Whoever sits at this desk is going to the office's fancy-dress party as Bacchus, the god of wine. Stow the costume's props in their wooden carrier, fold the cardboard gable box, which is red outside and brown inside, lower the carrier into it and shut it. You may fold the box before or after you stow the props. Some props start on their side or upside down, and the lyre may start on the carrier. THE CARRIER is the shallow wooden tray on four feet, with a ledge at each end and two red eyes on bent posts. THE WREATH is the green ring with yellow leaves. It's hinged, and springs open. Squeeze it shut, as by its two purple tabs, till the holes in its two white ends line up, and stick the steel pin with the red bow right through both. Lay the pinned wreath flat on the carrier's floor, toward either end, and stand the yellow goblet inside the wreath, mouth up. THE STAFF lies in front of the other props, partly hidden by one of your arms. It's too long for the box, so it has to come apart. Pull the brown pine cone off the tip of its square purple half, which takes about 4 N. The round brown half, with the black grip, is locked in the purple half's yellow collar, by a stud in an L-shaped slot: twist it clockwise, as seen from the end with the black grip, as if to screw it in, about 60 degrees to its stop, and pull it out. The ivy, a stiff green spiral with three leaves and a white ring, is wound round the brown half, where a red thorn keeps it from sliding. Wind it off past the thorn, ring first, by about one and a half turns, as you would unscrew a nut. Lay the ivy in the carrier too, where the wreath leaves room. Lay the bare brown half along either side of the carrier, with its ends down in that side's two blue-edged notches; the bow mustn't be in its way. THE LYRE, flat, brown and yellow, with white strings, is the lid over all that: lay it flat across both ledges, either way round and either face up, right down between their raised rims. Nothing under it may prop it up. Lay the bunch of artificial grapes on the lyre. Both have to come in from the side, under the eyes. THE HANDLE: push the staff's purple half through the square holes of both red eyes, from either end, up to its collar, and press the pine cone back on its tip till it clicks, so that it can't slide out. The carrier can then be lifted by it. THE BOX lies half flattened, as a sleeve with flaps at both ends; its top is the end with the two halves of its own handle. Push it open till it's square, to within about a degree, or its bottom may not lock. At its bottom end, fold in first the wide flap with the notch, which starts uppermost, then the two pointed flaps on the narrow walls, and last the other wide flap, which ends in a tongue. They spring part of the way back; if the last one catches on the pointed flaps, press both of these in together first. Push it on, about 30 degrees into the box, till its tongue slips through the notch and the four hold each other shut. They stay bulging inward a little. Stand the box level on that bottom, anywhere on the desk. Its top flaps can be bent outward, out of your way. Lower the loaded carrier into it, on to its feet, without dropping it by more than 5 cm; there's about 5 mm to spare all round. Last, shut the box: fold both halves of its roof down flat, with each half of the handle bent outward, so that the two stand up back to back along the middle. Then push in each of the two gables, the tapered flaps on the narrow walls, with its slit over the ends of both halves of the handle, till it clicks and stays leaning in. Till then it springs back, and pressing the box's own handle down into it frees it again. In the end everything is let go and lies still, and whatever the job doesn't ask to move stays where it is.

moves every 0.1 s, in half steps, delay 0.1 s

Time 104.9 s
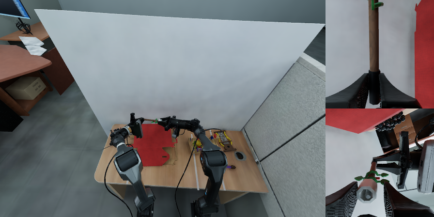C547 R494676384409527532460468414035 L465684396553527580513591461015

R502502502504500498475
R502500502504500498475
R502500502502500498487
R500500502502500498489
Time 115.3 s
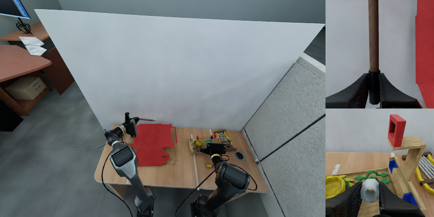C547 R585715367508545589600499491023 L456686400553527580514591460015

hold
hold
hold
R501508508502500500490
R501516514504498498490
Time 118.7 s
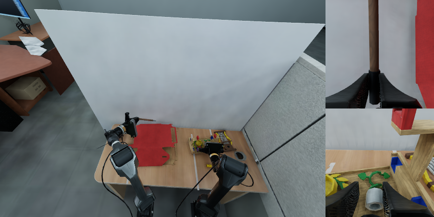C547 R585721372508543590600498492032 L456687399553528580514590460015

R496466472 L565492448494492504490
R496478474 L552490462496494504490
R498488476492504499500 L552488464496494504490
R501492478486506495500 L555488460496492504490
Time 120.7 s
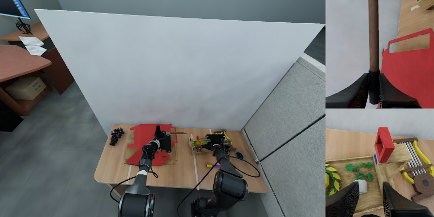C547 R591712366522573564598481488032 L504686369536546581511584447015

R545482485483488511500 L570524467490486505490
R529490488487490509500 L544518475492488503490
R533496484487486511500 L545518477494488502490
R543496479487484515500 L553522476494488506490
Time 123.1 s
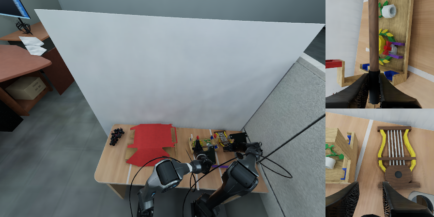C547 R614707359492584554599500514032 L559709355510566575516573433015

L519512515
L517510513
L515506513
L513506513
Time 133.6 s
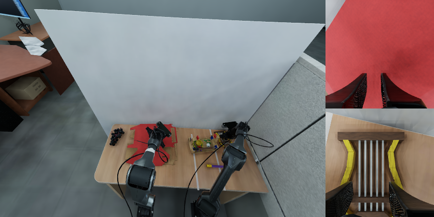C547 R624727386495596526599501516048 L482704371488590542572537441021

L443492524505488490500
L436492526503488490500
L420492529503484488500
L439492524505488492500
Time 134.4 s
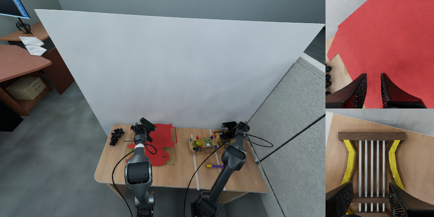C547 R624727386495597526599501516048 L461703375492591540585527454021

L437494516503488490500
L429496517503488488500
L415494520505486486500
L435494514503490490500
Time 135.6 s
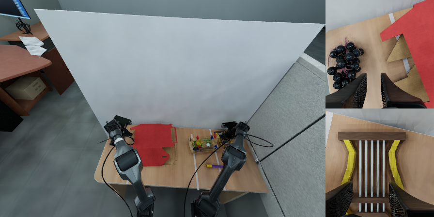C547 R624727386495597526599501516048 L428704380504590542596508474021

L444498504505492492500
L450500503505494492500
L454500503506494494500
L458498501506494494500
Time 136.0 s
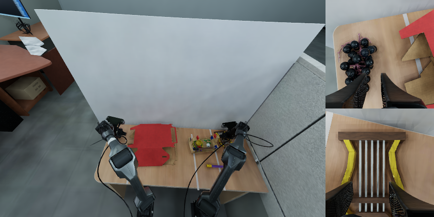C547 R624727386495597526599501516048 L420704381507590544598503479021

L464498500504496496500
L468496502504496498500
L472498502
L474498502504496498500
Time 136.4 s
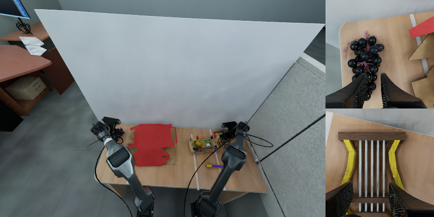C547 R624727386495597526599501516048 L416705380508589545598500481021

L474498502504498498500
L474496502504498498500
L478496501
L486496501
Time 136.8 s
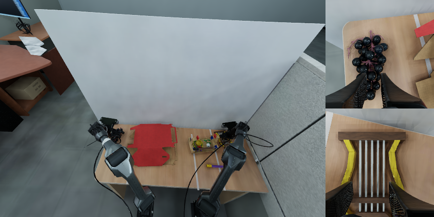C547 R624727386495597526599501516048 L413705380509589545598499482021

L490496503
L492496503
L492496503
L490496503
L492496503
L494496500
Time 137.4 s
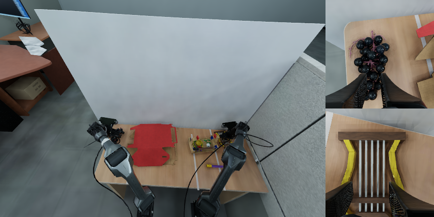C547 R624727386495597526599501516048 L412705380509588546598499482021

L496498500
hold
hold
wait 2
R500510502 L498500502502498500540
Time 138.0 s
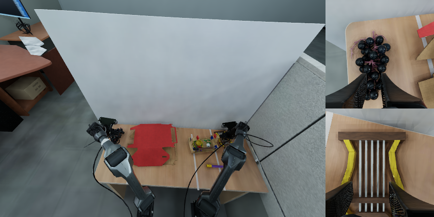C547 R624727386495597526599501516048 L412705380509588546598499482021

R500516502 L498500502502498500540
R500522502 L498500502502500500540
R500524502502498500500 L500500500500500500540
R500526502 L502502498500500500531
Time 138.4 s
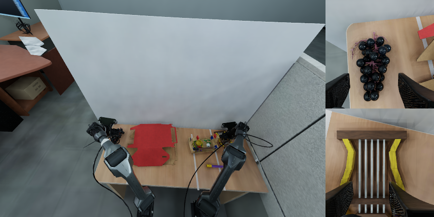C547 R624729386495597525599501516048 L412704381509588547598499483083

R500526502 L500502498500500500515
R498524504
R498518504
R498512504
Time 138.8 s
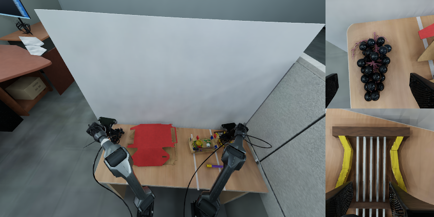C547 R624732386495597525599501517048 L412704381509588547598500483098

R498508502
R496506502
R496506502
R498504504
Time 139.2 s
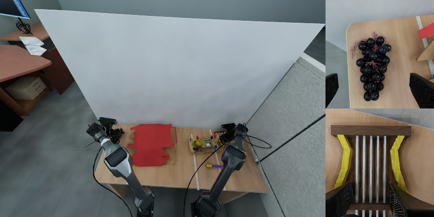C547 R624732386495597525599501517048 L412705381509588547598499482098

R498502504
hold
hold
hold
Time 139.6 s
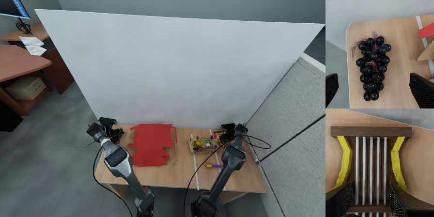C547 R624733386495596526599501517048 L412705381509588547598499482098

R500500500502500500476
R500500500502500500476
R500500498500500500487
R500500498500500500487
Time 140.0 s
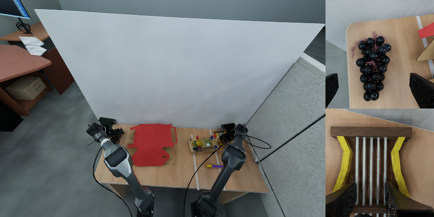C547 R624733387495596527599500517038 L412705381509588547598499482098

R500500498500500500487
hold
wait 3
R499476492498506500490 L499524516494502504500
R501452484498510502490 L498550532489506509500
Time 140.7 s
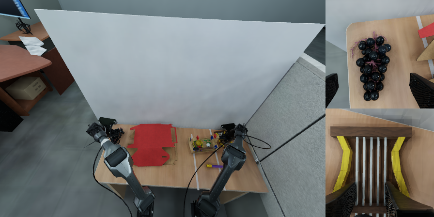C547 R624733386495596527599501517038 L412705381509588547598499483098

R501452484498510502490 L496550530489506509500
R506442468498522502490 L496560534489506509500
R510440447496534504490 L495562538489506509500
R510440433494544504490 L495562538491504509500
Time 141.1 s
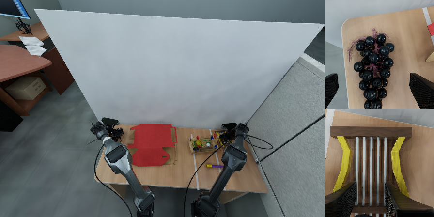C547 R623726382495597526600504507038 L411714385507591541598502479098

R507440429494548504490 L498560534492502507500
R499448432494550504490 L498552530496502504500
R494452434494550504490 L498546528
R488460439494550502490 L498544526
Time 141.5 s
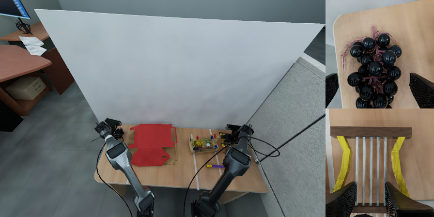C547 R622719371497597522598507481038 L411724389506592538597503478098

R484462443496550500490 L500544526
R481468449498552498490 L501530522
R479470453500552496490 L501516516
R473474458502552496490 L501504512
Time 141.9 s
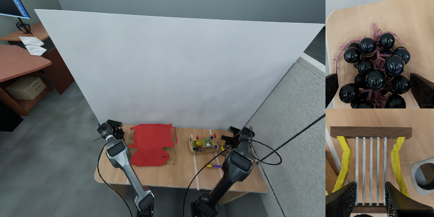C547 R617715361501598519588508453038 L411729391506593537597503478098

R467478460502550494490 L501500510
R462482465502548494490 L501500510
R458486467504548494490 L501500510
R454488469505550492490 L503500508
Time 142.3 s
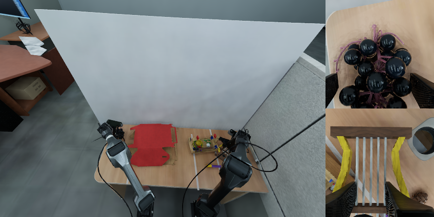C547 R609714353506598516572506431038 L411729392505592538597504478098

R452492471507550491490 L502502504
R448492473507550491490
R446494476507550491490
R443492480509550491490
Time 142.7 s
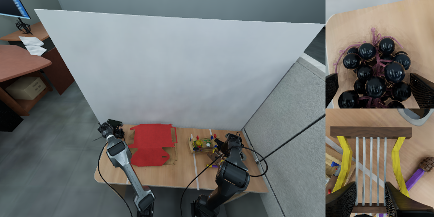C547 R599714347513598514551505414038 L411729393505592538597504477098

R441492482509550491490
R441492484509550491490
R441494484509550491490
R463492490508534493490
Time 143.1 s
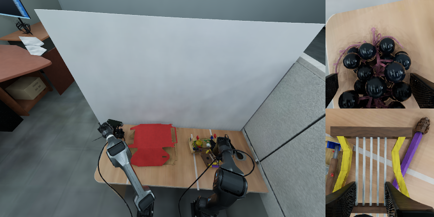C547 R588715343520597512526506404038 L411729393505592538597504477098

R473494510506526494490
R476494524506520494490
R480496523504518494490
R492496531502512496490
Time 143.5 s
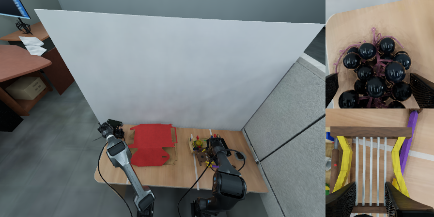C547 R582715345524596513513510401038 L411729393505592538597504477098

R500494534502506496490
R504494534
R504494528
R506494526
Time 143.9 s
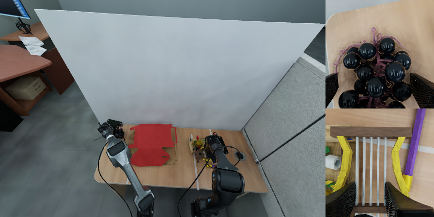C547 R581715349524596513511511401038 L411729393505592538597504477098

R506494524
R506494524
R504494524
R505494518
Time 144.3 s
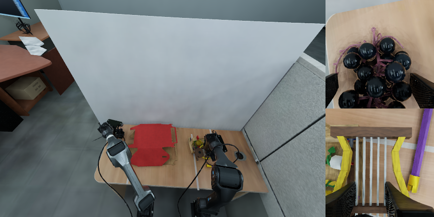C547 R581716352524596513511511401038 L411729393505592538597504477098

R507492512
R507492508
R507492508
R507492508
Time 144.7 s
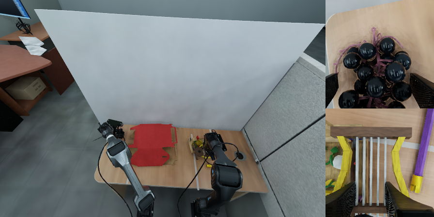C547 R580716353524596513511511401038 L411729393505592538597504477098

R506492506
R506494504
R504498502
hold
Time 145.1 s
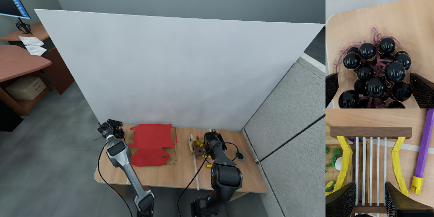C547 R581715353526596513511510401038 L411729393505592538597504477098

hold
hold
hold
R497500518 L500500500500498500460
R494500536 L500500498500498500460
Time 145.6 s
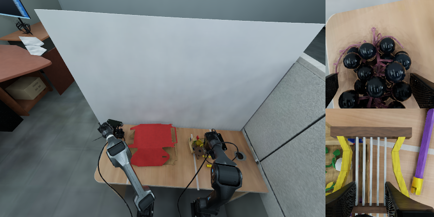C547 R581715354526596512511510401038 L411729393505592538597504477084

R493500551 L500500500500500500460
R494502553 L500500498500500500474
R493502549 L502500498500500500477
R493502541 L502500498500500500477
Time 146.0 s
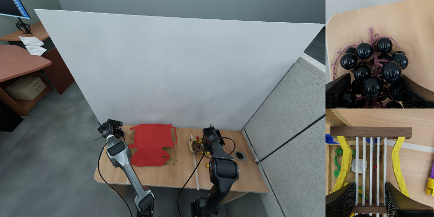C547 R580715363526596513512510401038 L411729393505592538597504478064

R494500532 L502500498500500500477
R495500518
R495500514
R495500514
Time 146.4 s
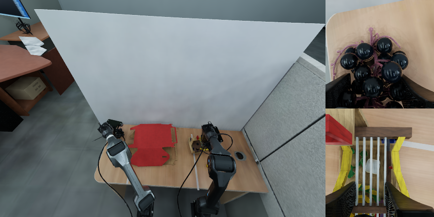C547 R580715367526596513512510401038 L411730393505592538597504478064

R495502516
R495502518
R495500518
R495500516
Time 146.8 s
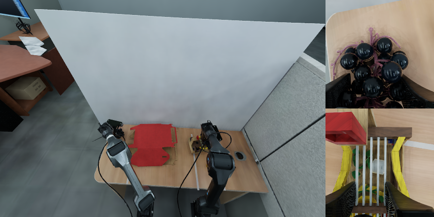C547 R580716370527596512512509401038 L411730393505592538597504478064

R495500510
R496500504
hold
hold
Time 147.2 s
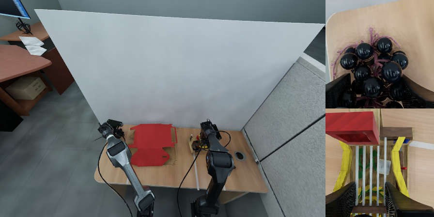C547 R580716371527596512512509401038 L411730393505592538597504478064

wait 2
R496508498 L500484498
R496518498502500502490 L500470496
R498518496 L500458494
R499516490 L496454494
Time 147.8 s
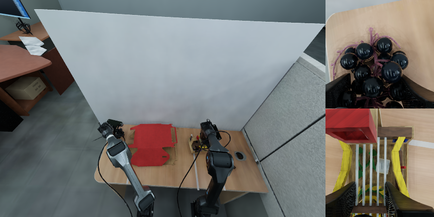C547 R579717371526596512511509401038 L412728392506593537597503477064

R499510492500500502490 L492458499
R500506496498500500490 L490462499
R500504498496500500490 L490468499
R500504498494500500490 L492470499
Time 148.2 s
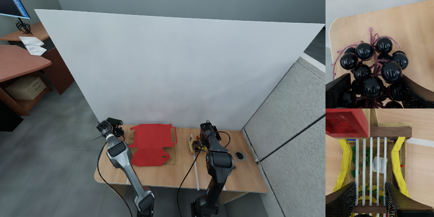C547 R579718370526596511511508401038 L413723391506593537597503476064

R502504500 L490470499
R502504498494500498490 L490470499
R500506500490500499490 L490476501
R500508498486500499490 L490482501
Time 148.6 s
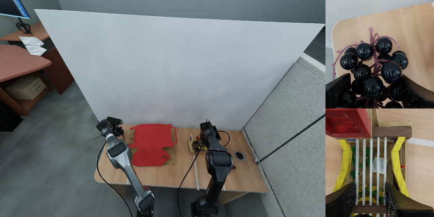C547 R579719370526596508510505401038 L413720391506593537597503476064

R500508498488498499490 L490486503
R500504498494498498490 L490488503
R500504498 L490488503
L490488503
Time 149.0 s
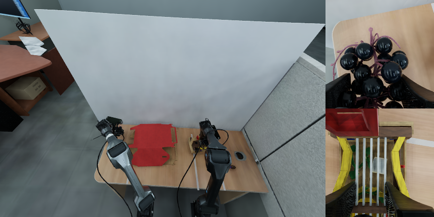C547 R579719370526596504510501401038 L413720391506593537597503476064

L490490501
L494494500
L496496498
hold
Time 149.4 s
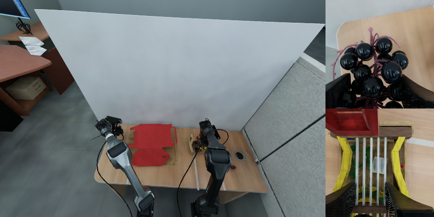C547 R579719370526596504510501401038 L412719391505592538597504477064

hold
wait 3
R502502498498500500514
R502502498498500500509
R500502498498500500506
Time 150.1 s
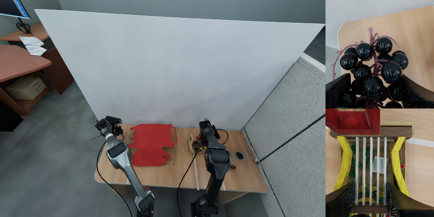C547 R579720370527596503511500401048 L412718391505592538597504477064

hold
hold
hold
hold
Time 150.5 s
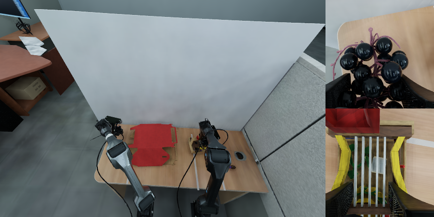C547 R579720370527596503511500401047 L412718391505592538597504477064

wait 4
R502474496502496500500
R505450490502492498500
R510434473502476496500
R517428461504462494500
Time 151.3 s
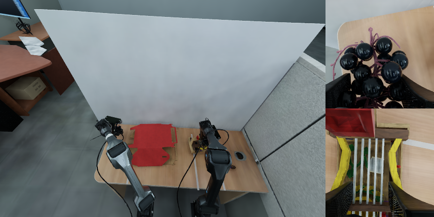C547 R579715368527596504516499401047 L412718391505592538597504477064

R521438448501454492500
R524452442499452488500
R527464450497450488500
R525472458495450488500
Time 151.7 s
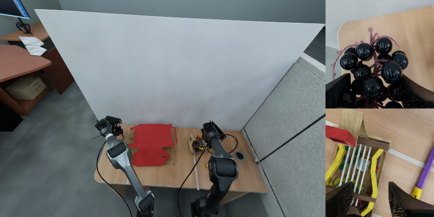C547 R582707359530595509540496409047 L412718391505592538597504477064

R528478468493450490500
R528480472491450491500
R529486478489450491500
R529488480489452491500
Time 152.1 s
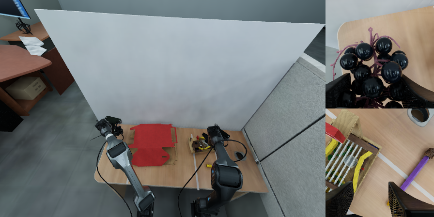C547 R586704353531595510563488423047 L412718391505592538597504477064

R525492486489458493500 L525488488500506502490
R523494490491462493500 L551476477500514502490
R522494493494466494500 L570470467500518504490
R516494495496476496500 L559482478500514502490
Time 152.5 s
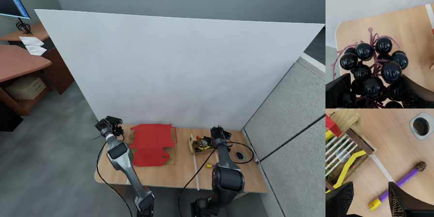C547 R589703351531595510577481440047 L416714387506592538596505473064

R516494495496478496500 L561484480500516502490
R516496495496476496500 L564482474500516504490
R518496493494472494500 L576478467502518504490
R514496495496478496500 L561484478502514504490
